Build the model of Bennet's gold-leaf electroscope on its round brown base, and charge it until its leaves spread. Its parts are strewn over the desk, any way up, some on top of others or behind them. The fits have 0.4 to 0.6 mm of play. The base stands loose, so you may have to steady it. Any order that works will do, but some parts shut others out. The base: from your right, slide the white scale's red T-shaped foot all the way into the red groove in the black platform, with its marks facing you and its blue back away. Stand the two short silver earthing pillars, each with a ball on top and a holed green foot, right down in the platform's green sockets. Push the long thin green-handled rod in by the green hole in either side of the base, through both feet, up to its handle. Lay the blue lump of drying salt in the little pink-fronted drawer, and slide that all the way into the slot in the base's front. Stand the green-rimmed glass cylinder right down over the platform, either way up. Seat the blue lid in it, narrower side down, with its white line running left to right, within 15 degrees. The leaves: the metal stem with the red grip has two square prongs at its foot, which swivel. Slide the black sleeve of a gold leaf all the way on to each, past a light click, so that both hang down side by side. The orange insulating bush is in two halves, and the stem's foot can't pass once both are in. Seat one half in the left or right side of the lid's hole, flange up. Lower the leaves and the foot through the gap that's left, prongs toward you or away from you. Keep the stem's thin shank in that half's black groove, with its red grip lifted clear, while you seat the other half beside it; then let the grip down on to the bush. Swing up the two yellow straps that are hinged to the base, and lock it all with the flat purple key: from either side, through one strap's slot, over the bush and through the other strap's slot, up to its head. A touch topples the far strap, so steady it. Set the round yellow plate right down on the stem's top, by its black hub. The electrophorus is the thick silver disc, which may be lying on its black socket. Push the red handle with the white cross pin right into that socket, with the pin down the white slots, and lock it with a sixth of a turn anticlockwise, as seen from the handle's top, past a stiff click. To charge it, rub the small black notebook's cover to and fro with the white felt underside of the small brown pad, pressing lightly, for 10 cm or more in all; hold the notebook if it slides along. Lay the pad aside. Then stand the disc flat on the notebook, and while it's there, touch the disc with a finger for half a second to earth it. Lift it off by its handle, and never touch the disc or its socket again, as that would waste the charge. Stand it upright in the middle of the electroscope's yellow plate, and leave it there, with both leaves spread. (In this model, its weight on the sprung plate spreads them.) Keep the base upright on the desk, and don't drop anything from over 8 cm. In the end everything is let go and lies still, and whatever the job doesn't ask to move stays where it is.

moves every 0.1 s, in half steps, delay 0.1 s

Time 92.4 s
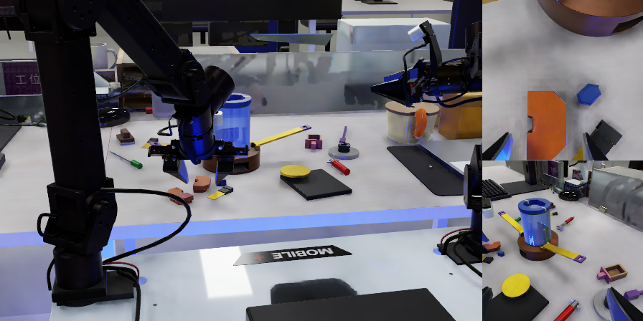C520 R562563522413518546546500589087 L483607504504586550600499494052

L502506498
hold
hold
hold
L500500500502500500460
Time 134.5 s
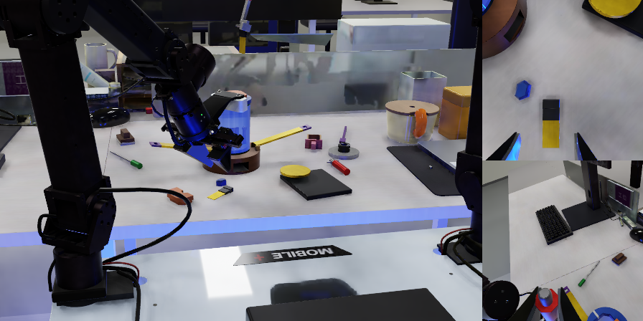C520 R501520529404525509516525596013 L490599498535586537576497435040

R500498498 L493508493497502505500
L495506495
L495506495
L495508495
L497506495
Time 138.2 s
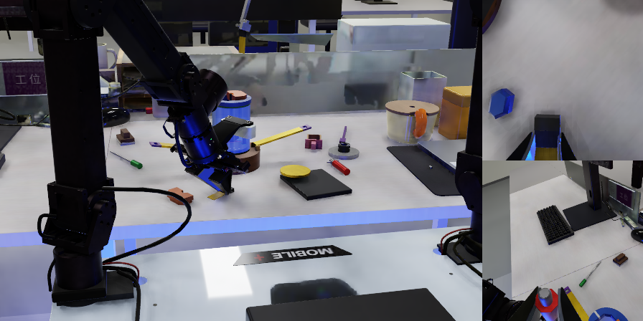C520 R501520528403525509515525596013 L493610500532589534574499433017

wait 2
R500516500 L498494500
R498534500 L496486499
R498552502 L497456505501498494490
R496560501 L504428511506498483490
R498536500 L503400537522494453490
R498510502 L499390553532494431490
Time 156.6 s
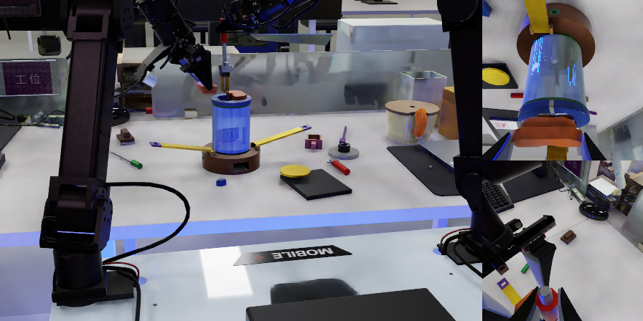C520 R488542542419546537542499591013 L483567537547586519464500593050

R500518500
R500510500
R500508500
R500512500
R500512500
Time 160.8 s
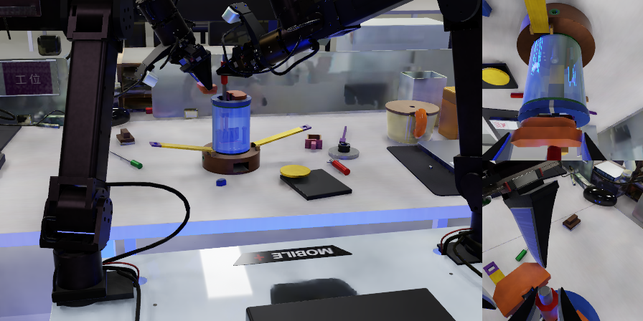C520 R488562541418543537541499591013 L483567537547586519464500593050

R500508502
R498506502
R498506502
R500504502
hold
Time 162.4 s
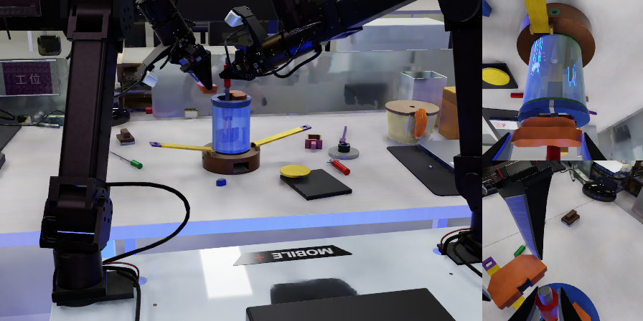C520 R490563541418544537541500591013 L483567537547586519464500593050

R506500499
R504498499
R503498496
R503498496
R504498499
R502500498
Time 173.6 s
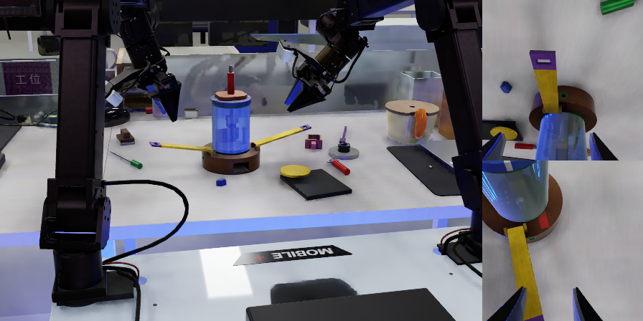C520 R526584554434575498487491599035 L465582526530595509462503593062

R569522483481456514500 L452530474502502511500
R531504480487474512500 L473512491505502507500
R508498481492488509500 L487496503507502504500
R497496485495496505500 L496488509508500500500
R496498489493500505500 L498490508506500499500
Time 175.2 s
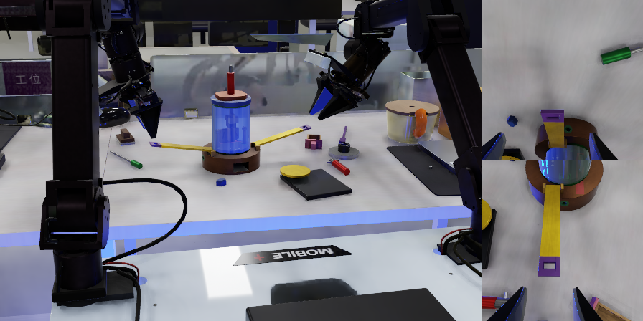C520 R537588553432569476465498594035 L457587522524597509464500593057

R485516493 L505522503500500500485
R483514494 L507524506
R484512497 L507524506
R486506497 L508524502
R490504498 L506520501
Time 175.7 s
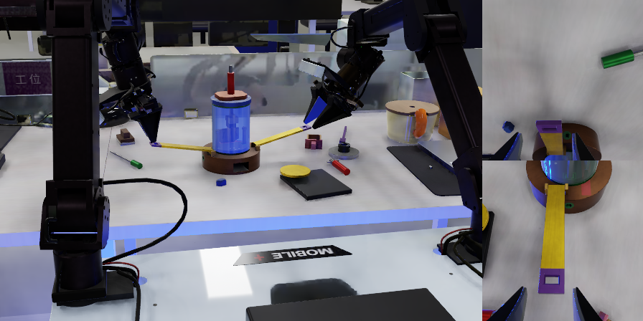C520 R534593551433569474464500593035 L458591523524596510464499593037

R494500499 L504516503
R492500500 L504516503
R492502498 L506520501
R490504498 L506520501
R494500499 L504516501
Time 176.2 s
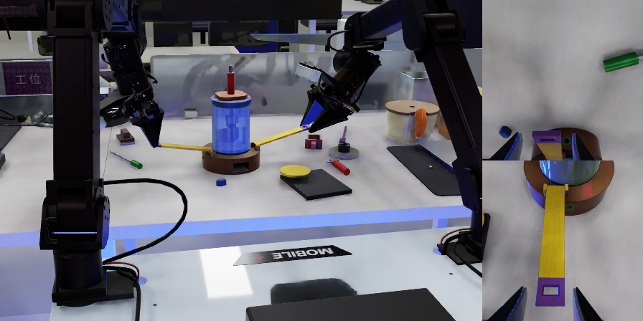C520 R532595550433569474464499593035 L459593523524596510464499593037

R498496502 L502510500
R500494502 L502508498
R500494502 L502508498
R500494502 L502508498
R500494502 L502508498
R500494500 L502506498
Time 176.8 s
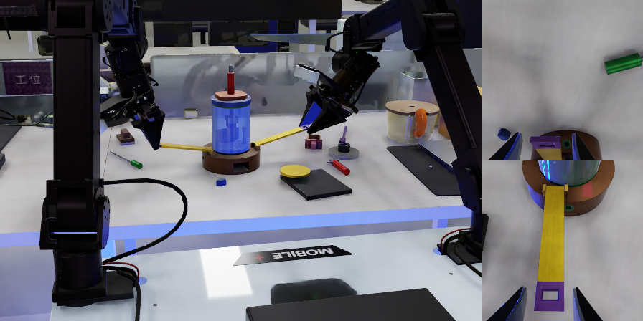C520 R532595550432569475464499593035 L459594523524596510464500593037

hold
hold
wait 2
R500500500500500500495 L500500500500502500495
R500500500500500500495 L500500500500502500495
R500500500500500500495 L500500500500500500495
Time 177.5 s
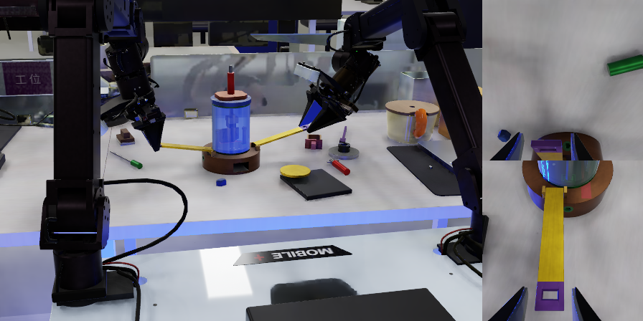C520 R532594550432569475465499593032 L459595523524597509464500593034

R500500500500500500495 L500498500500500500495
R500500500500500500495 L500498500502500500495
R500500500500500500495 L500498500502502500495
R500500500500500500495 L500498500500500500495
R500500500500500500495 L500498502500500500495
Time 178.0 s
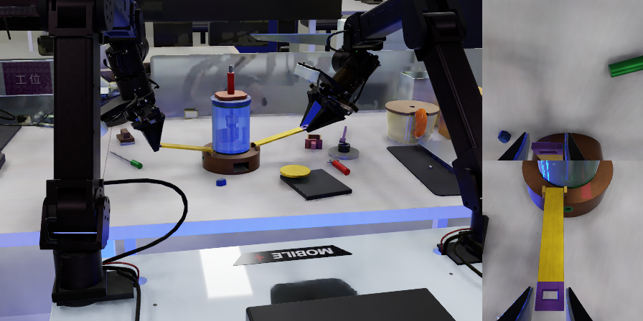C520 R532594550432569475465499593024 L459595523524597509464500593026

R500500500500500500495 L500498502500500500495
R500500500500500500495 L500500500500500500495
R500500500500500500495 L500500500500500500495
R500500500500500500495 L500500500500500500495
R500500500500500500508 L500500500500500500495
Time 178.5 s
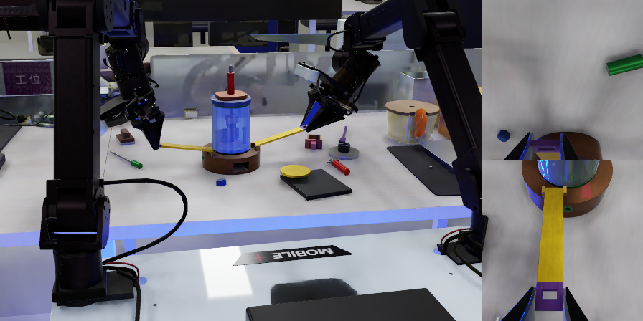C520 R532594550432569475465498593020 L459595523524597509464500593020

L500500500500500500495
L500500500500500500508
hold
hold
hold
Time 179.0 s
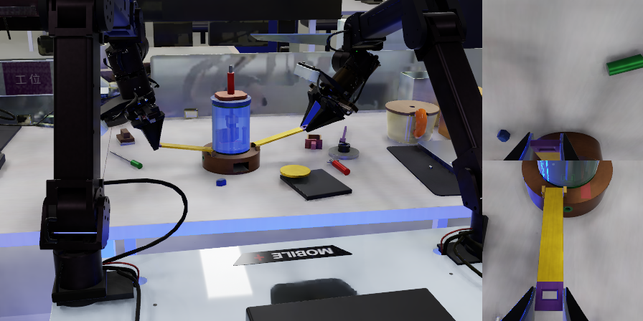C520 R532594550432569475465498593020 L459595523524597509464500593020

R496488497500500502500 L504488501501500496500
R493474496497500504500 L508474502
R481452492496500509500 L519454506504500491500
R471436490495500513500 L527440509507500487500
R462434484495500515500 L538436512507500485500
R455434481494498517500 L544438515505500485500
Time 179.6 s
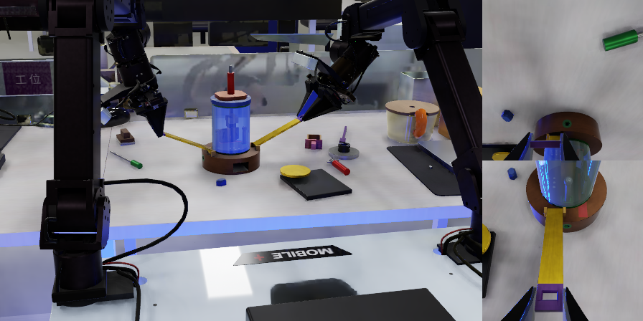C520 R529587549430566474465499594020 L462587524528595511465500593020

R447442479494498517500 L553444519506500483500
R442446476492500517500 L555452519506498483500
R436456473492500517500 L561464523505498485500
R438464475495500515500 L561470523503498484500
R458480483496500511500 L546482515503500486500
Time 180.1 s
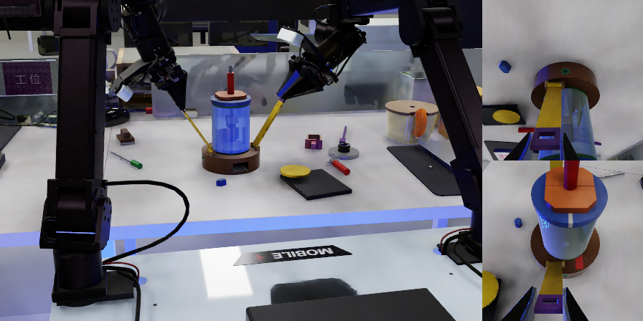C520 R517575544423557472465498594020 L473575529537592516465498594020

R466490487494500507500 L540490514500500488500
R468494487494500507500 L540494514500500488500
R466496487496500507500 L542494515502500488500
R471498490 L534498511502500490500
R479500494500500502500 L529498510502500492500
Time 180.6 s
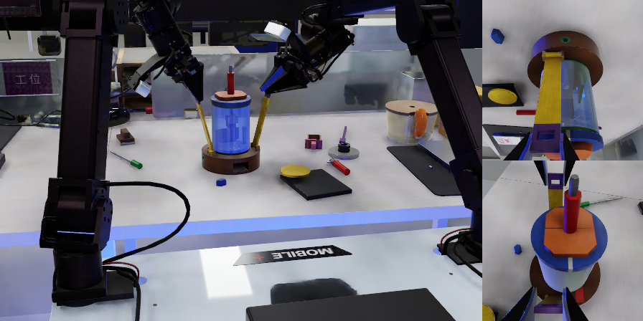C520 R509571541419551471465498594020 L481573532542589518465498593020

R481502494500500502500 L525500509499500494500
R483502494499500504500 L523502509499500494500
R483502494 L523502507499500494500
R483502494 L521502508501500494500
R485502495500498502500 L519502506501500494500
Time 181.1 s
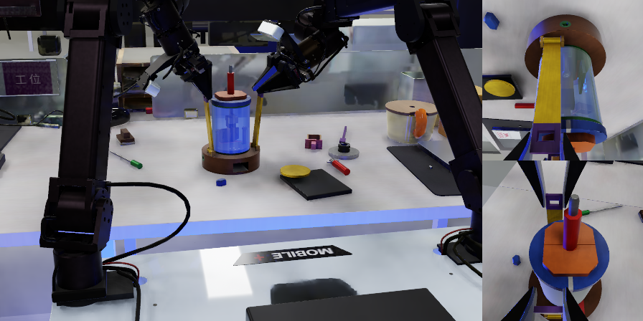C520 R505571540418549470465499594020 L485572533545587519465498594020

R492504498 L513502505
R496504499 L509502504
R496502499 L510502502
R496502499 L508502502
R496502499 L508502502
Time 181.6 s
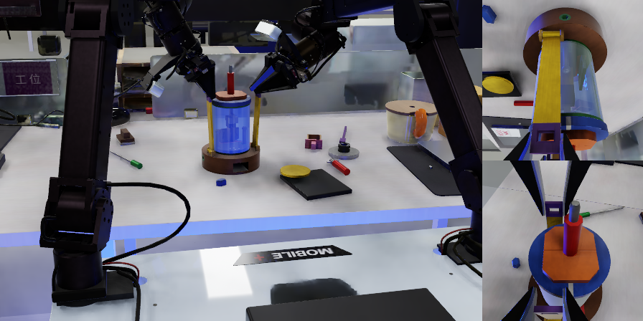C520 R505571540418549470465499594020 L486572534546587519464498593020

R496502499 L506504501
R496502499 L504502501
hold
hold
hold
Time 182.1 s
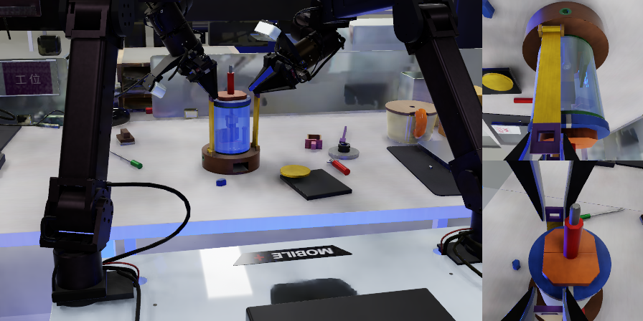C520 R504571539418548470465499594020 L487572534547586519465499593020

hold
hold
hold
R498502500
R494502499
R496502499
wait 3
R500502500500502498514
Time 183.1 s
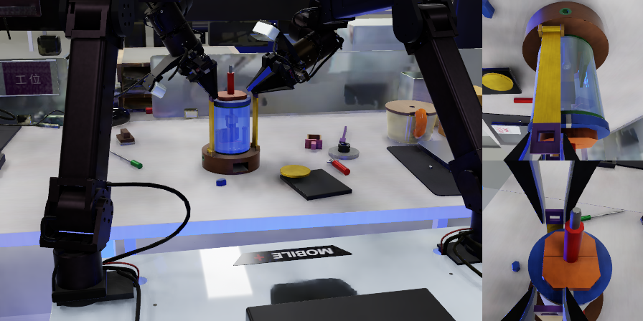C520 R503571539418548469464499593020 L487572534547586519465499593020

R502502500500502498514
R502500502500502498508
R502494502
R502494500
R500496500
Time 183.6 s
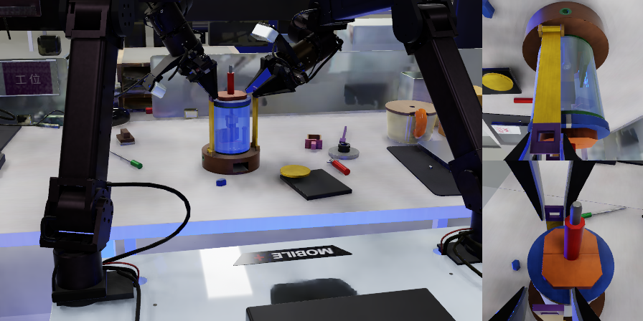C520 R503572539418549470465499594033 L487572534547586519465499593020

R500496500
hold
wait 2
R513492505
R529484510
R547488520494506491500
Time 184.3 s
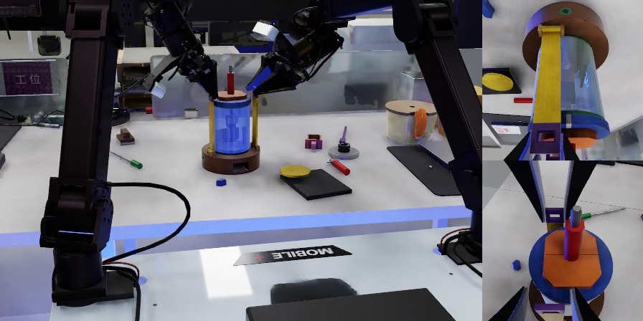C520 R504570539418549470465499594033 L487572534547586519465499593020

R558500524488514481500
R554538525477532463500
R546568526468546449500
R548580534464566438500
R557582540464578434500
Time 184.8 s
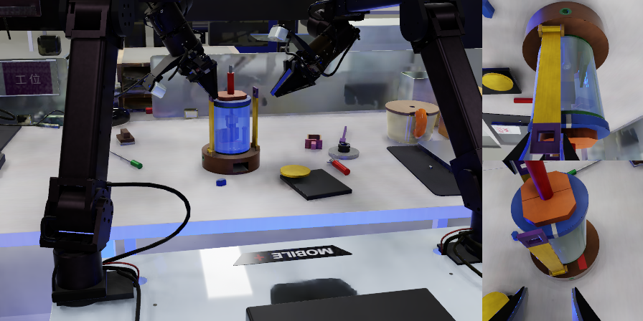C520 R516576546427565480490519598033 L487572534547586519465499593020

R564576546470592437500
R570572549475598442500
R575558552486604450500
R578552550491608455500
R574538546499604465500
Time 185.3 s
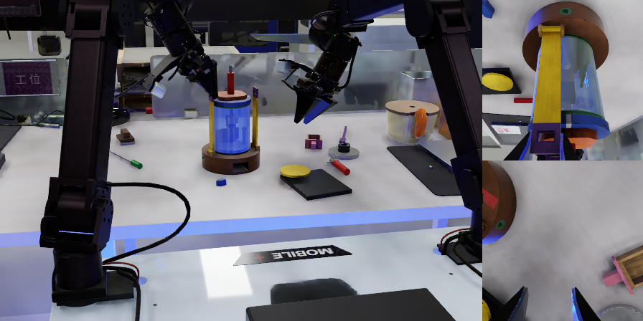C520 R532593556460592505566524571033 L487572534547586519465499593020

R571530543506598471500
R577520542513602476500
R585516544521610478500
R572508537522594484500
R559502530521574488500
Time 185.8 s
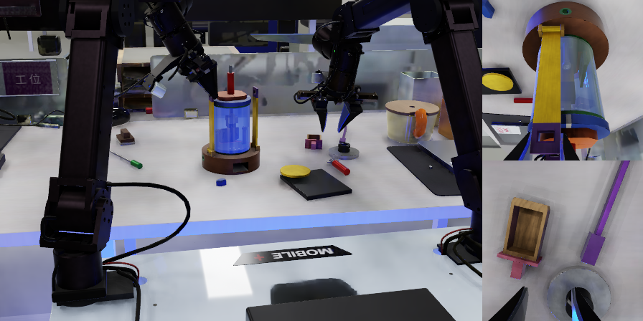C520 R550600564496596529600503503033 L487572534547586519465499593020

R533500517513542495500
R516500509507518495500
R505498505505504497500
R505498505
R505500505
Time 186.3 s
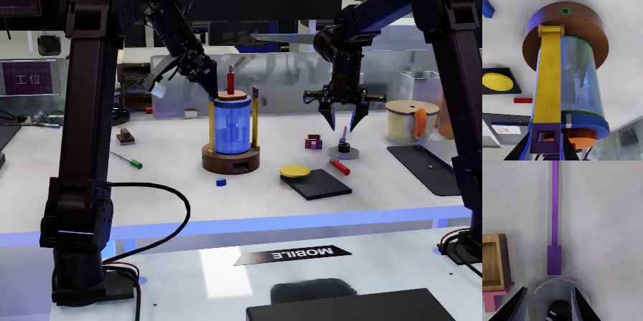C520 R556600567507593535598500479033 L487572534547586519465499593020

R505500505
hold
hold
hold
hold
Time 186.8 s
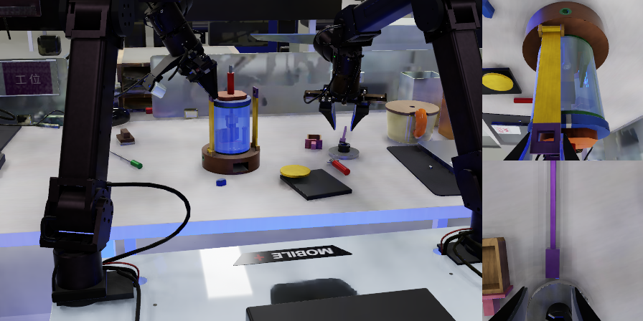C520 R557600567509593536598500478033 L487572534547586519465499593020

R499510504
R501520506
R502532511
R502536511498500500500
R502532511
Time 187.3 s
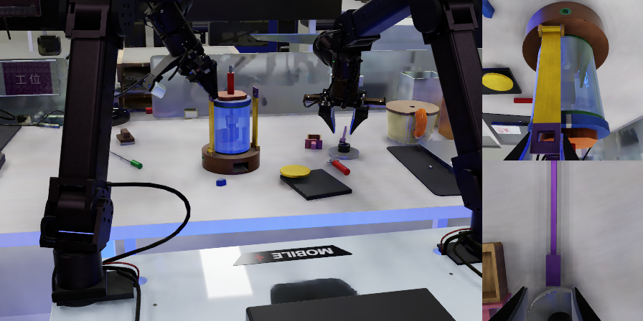C520 R557603569509593537598500478033 L487572534547586519465499593020

R501520506
R501518504
R501518504
R501522504
R501518504
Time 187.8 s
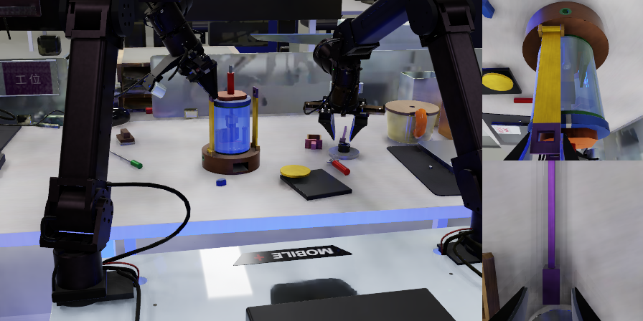C520 R557607570509593537597499478033 L487572534547586519465499593020

R501518506
R499518504
R500514502
R498508500
R498506500
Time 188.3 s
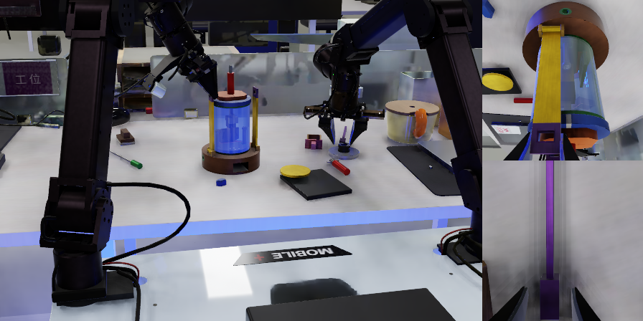C520 R557609571509593537597499478033 L487572534547586519465499593020

R498508500
R498506500
R498506500
hold
hold
R500500500500500502466
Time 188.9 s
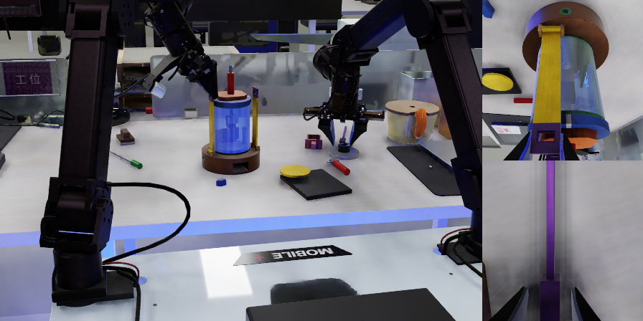C520 R557610571509593536598499478033 L487572534547586519465499593020

R500500500500500502466
R502500500498500500481
R500500500500500500488
R500500498500500500488
R500500498500500500488
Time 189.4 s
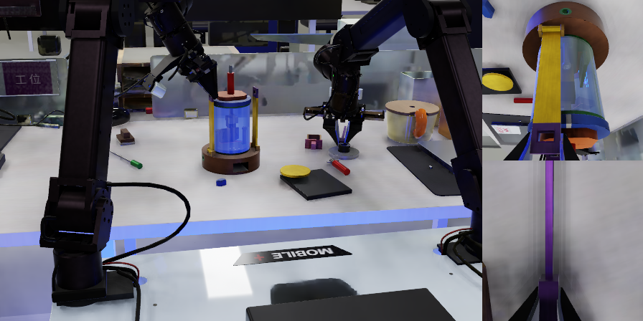C520 R557610571508593536598500478013 L487572534547586519465499593020

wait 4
R500492498
R500484498
R497464504502494500490
R492444511508486502490
R478452526520460504490
R470472535530440504490
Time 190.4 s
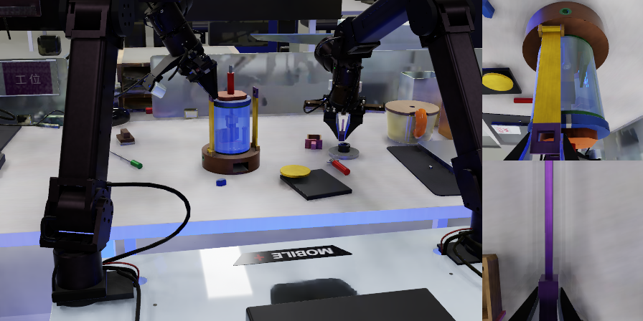C520 R556605572505592538599501485013 L487572534547586519465499593020

R461484541545420499490
R456476544558408495490
R455456540572406488490
R459444532579408481490
R464434517585414474490
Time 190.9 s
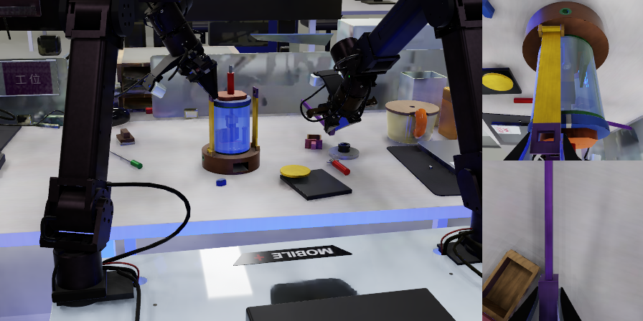C520 R549602577476575562589491545013 L487572534547586519465499593020

R468426508590420469490
R475418491595428464490
R480414480599434463490
R485410464602442460490
R489408453605450456490
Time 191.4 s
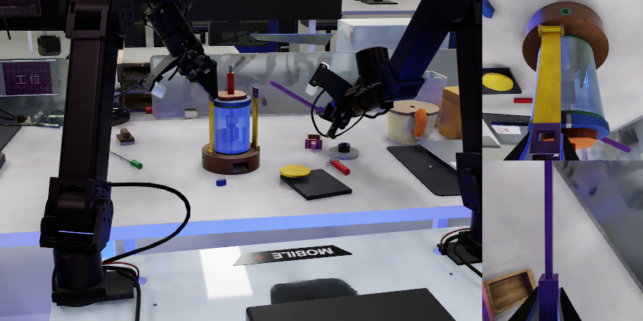C520 R544590572448538577544435562013 L487572534547586519465499593020

R493410443601460457490
R495416442594466460490
R489430445580476467490
R483442445569482473490
R479460465542490486490
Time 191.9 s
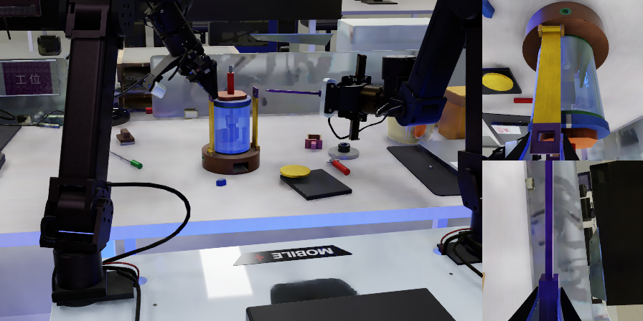C520 R543576559433506574506401513013 L487572534547586519465499593020

R475472481521494496490
R485484495508498500490
R494488499
R498490502
R500492502
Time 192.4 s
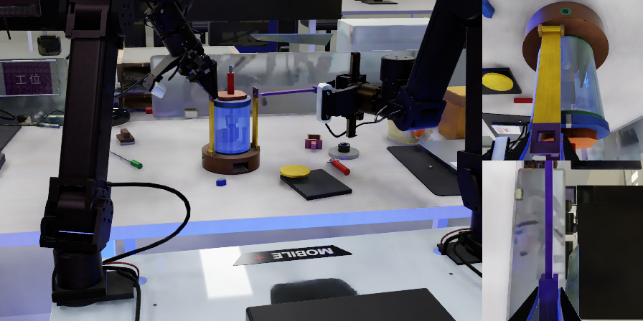C520 R539573555430500571500400500013 L487572534547586519465499593020

R500494502
R500494502
R500494502
R500494502
R500494502
R500496502
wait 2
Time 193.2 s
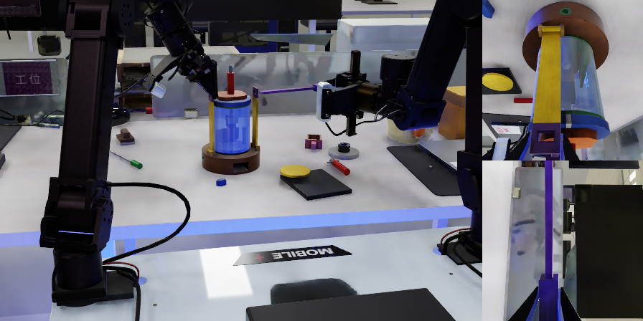C520 R539572555430499572501400499013 L487572534547586519465499593020

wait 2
R496500497500502500490
R491500494
R491502494500504500490
R497500495
R500500498
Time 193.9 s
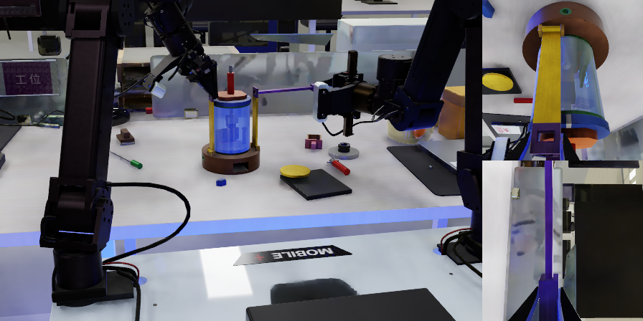C520 R538572554431499573501400499013 L487572534547586519465499593020

R500500498
R497500495
R497500495
R496500497
R495500497
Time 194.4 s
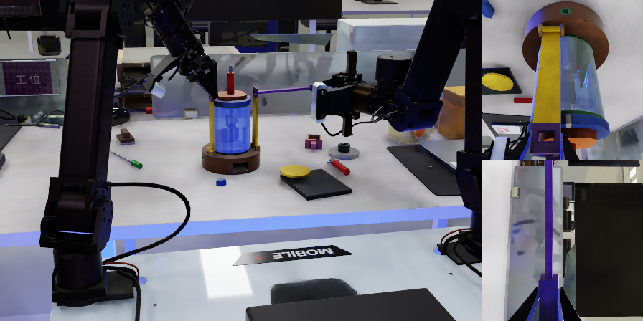C520 R537572554432499573501400499013 L487572534547586519465499593020

R491500494
R485500493
R483500492
R500500500500500500490
R500500500500500500490
hold
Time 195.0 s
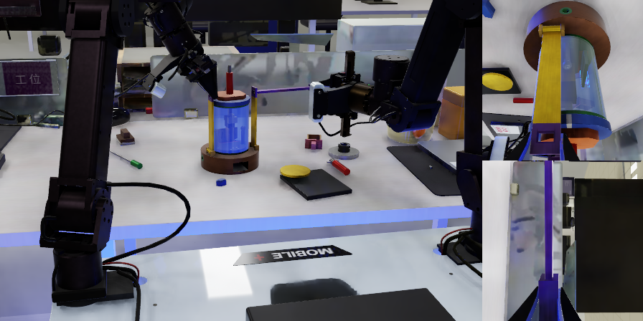C520 R537572554434499575501400499013 L487572534547586519464499593020

hold
hold
R497500504500496500490
R496498507500492500490
R494498507500490500490
R495500505500490500490
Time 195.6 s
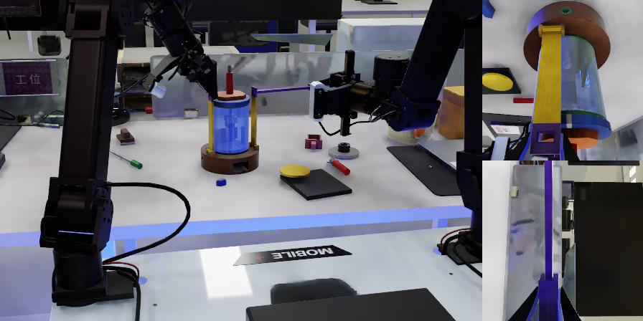C520 R537572555432498573501400498013 L487572534547586519464499593020

R496504501498494500490
R494504499
R493504496
R491504496
R487504495
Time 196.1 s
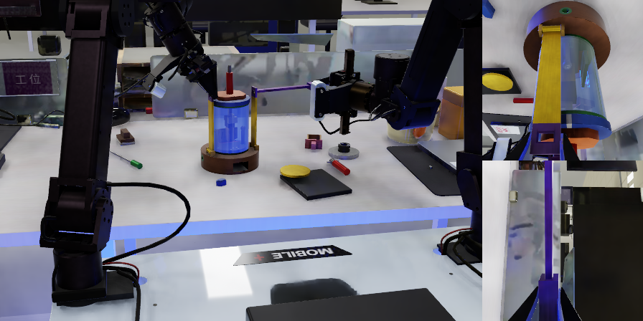C520 R536572555430498571501400498013 L487572534547586519464499593020

R485502493
R485502493
R487502495
R487502495
R487500495
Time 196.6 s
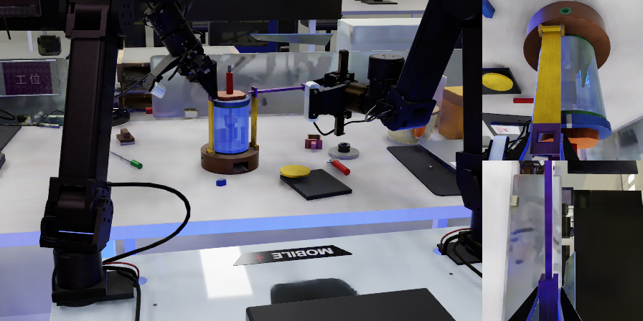C520 R533572554430498571501400499013 L487572534547586519464499593020

R487500495
R485500495
R487500495
R487500495
R485500495
